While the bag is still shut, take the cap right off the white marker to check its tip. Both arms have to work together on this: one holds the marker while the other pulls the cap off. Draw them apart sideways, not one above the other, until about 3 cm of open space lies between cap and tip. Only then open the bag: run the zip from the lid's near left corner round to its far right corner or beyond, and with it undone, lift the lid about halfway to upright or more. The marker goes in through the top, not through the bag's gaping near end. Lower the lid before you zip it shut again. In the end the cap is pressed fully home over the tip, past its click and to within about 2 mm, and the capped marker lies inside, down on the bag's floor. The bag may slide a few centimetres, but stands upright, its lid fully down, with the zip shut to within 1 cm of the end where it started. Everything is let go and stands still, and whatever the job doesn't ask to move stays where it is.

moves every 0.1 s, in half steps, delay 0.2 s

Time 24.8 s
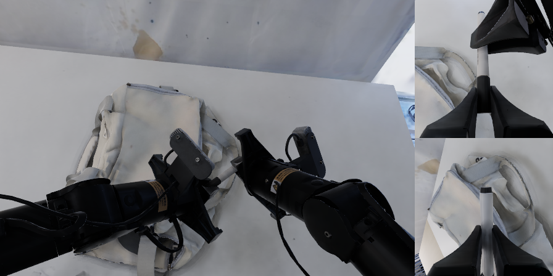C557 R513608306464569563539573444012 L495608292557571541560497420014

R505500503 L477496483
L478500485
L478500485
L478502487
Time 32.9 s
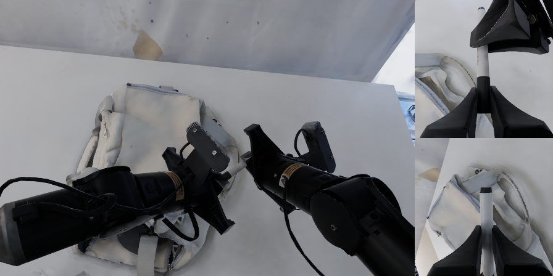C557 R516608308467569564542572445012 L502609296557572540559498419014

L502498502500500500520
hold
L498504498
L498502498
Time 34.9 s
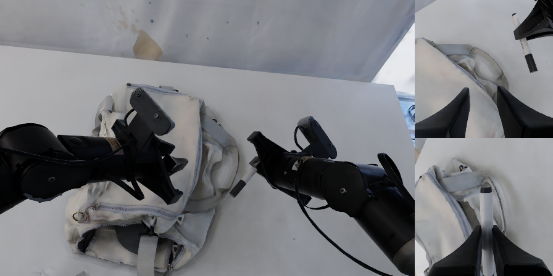C557 R523618310464577553563562453012 L480600305552575541562500422027

R508516511497482490490 L465528534487500508500
R510518511497482490490 L465528534487500508494
R510520511496480488490 L459528540487498508494
R514524510496476484490 L447530552485498510500
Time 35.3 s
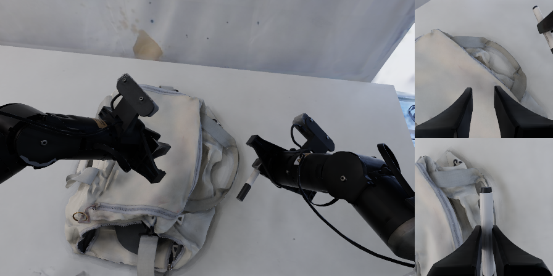C557 R524622311464581547572556459012 L473602313548578540563500423021

R509516509499482490490 L463526536487500506500
R511518508498480488490 L465530534487500506492
R514520510498478486490 L461536538487498508492
R516526512496474484490 L453542549485496508500
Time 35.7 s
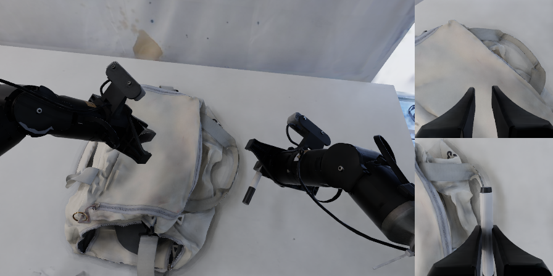C557 R525625311464584542580551467012 L465604321544581538565501424015

R512518510496482488490 L466534533487498506500
R514522510496478486490 L477550522487498506500
R518526510497474482490 L482568517485498506500
R518526510498474484490 L488568514486498504500
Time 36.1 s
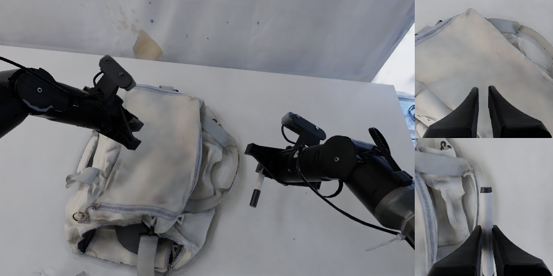C557 R527628312466587535586544475012 L458609329539584537567501426011

R518528510495472482490 L491580507488498504489
R520530511495470481490 L498592498488496504489
R518526510495474482490 L501584496488496504500
R520530509495470481490 L503560493490498501500
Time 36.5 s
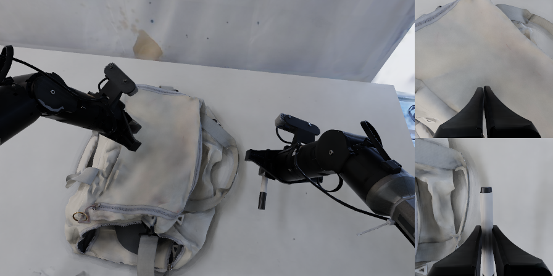C557 R529633313470591528593535489012 L455619331536587534568501427000

R522534511495466479490 L507534491492500499500
R524540511494462475490 L508520489494500499500
R526542510494460475490 L508518489494500499500
R524542511492458473490 L506520489492500499500
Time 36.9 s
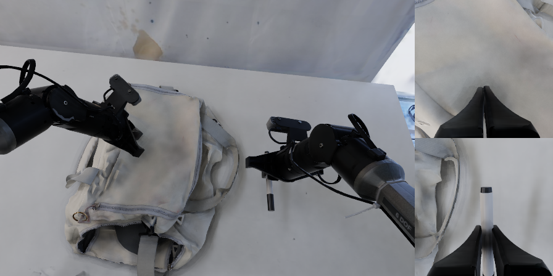C557 R532638313476595521597523505012 L455624332534588534569501427000

R522540509492458473490 L506520489492500499500
R520542509492460475490 L506518487492500499500
R515546508495462477490 L506518489492500499500
R509558507495470482490 L506520489492500499500
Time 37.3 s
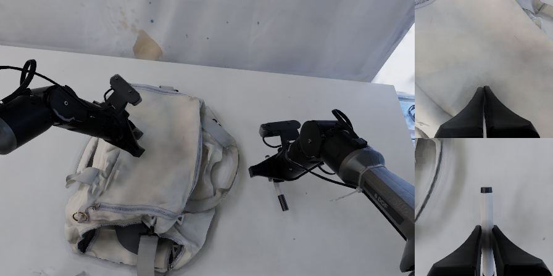C557 R537645315487598513596510525012 L455624332534588534569501427000

R505570505496478488490 L506520487492500499500
R499566508499488494490 L506518489492500499500
R497558507502494498490 L506520489492500499500
R497538505 L506520487492500499500
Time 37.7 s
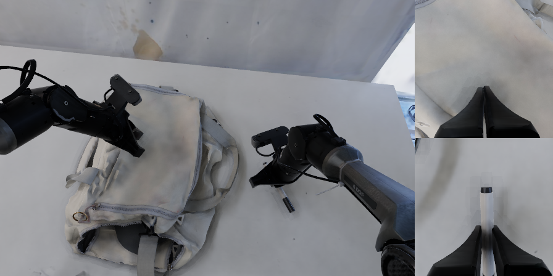C557 R539655315493599508593503537012 L455624332534588534569501427000

R497520505 L506520487492500499500
R497510505500498500528 L506520489492500499500
R498508502500498500528 L506520489492500499500
R498508502500498500522 L506520487492500499500
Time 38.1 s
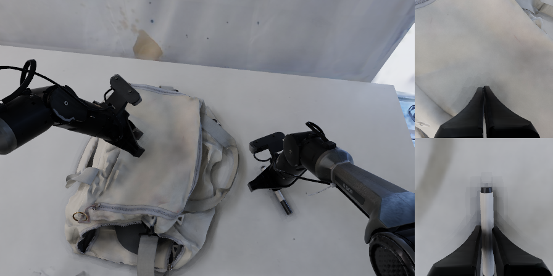C557 R539658315494599509593502538017 L455624332534588534569501427000

R496506503 L506520487492500499500
R496506503 L506518489492500499500
R498506502 L506518489492500499500
R498506502 L506520489492500499500
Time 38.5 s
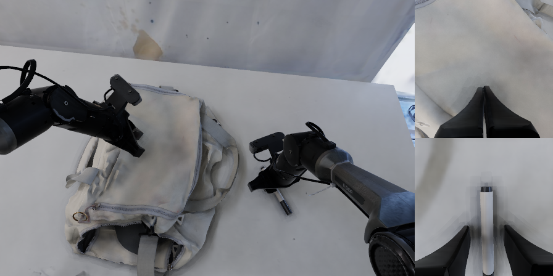C557 R539659315494599509593502538039 L455624332534588534569501427000

R496490503 L506518489492500499500
R498478502 L506518487492500499500
R498470502 L506520487492500499500
R496464503 L506520487492500499500
R496468503 L506518489492500499500
R496474503 L506520489492500499500
R497476505 L506518489492500499500
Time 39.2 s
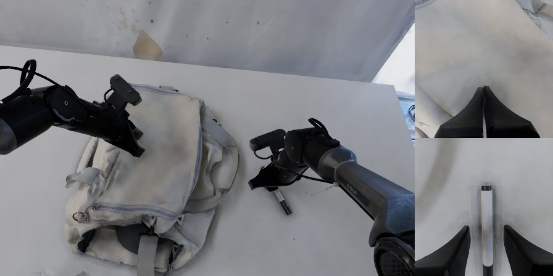C557 R538654315494599509592502538039 L455624332534588534569501427000

R499476504 L506518487492500499500
R499476504 L506520487492500499500
R497480505 L506520489492500499500
R497486505 L506518489492500499500
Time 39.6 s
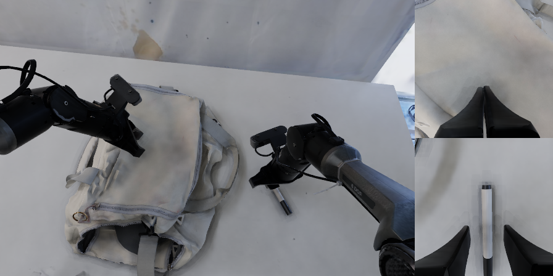C557 R538651315494599509592502538039 L455624332534588534569501427000

R496492503 L506520487492500499500
R498494502 L506520487492500499500
R499494504 L506518487492500499500
R499494504 L506518489492500499500
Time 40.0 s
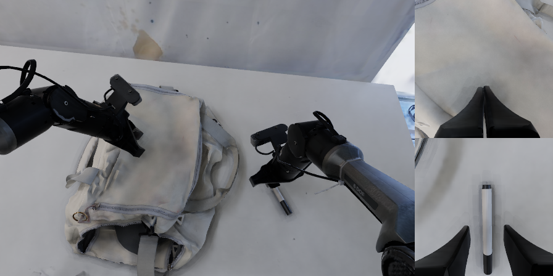C557 R538650315494599509592502538039 L455624332534588534569501427000

R496494503 L506520489492500499500
R496494503 L506518487492500499500
R499494504 L506518487492500499500
R499496504 L506520489492500499500
R499496504 L506520489492500499500
R496496503 L506518489492500499500
R496496503 L506518487492500499500
R497496505 L506520487492500499500
R481474493506486501500 L506520489492500499500
R465452481512474502500 L506518489492500499500
R465454479512474502500 L504518489492500499500
R459452472512470502500 L506520487492500499500
R455448470515468504500 L506520487492500499500
R460456476513474504500 L506518489492500499500
